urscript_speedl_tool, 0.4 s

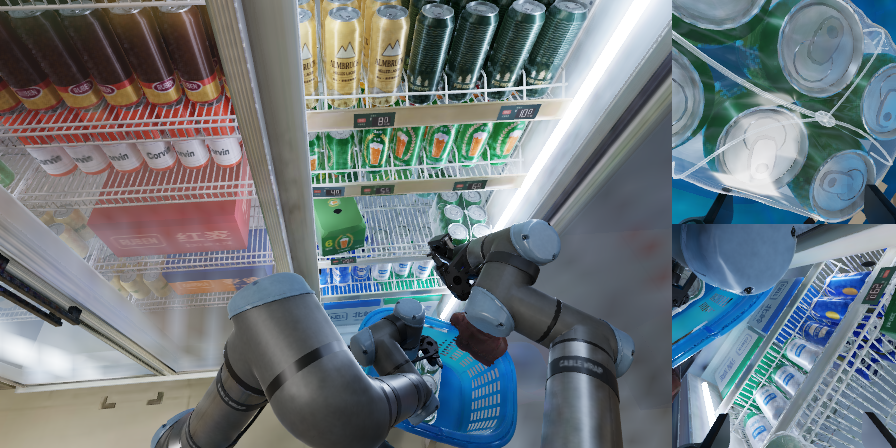R 256 748 424, -22 91 35, -60 -41 68, 88. L 171 1082 222, -2 93 -37, 28 -35 -90, 87. Camera 890, 0 80 60, 100 0 0

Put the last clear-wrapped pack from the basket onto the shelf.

speedl(in_tool([0.000, 0.000, 0.000, 0.00, 0.00, 0.00]), a=5) # right
rq_move(1) # right
speedl(in_tool([0.021, 0.010, 0.000, -0.05, 0.10, -0.06]), a=5) # left
rq_move(0) # left
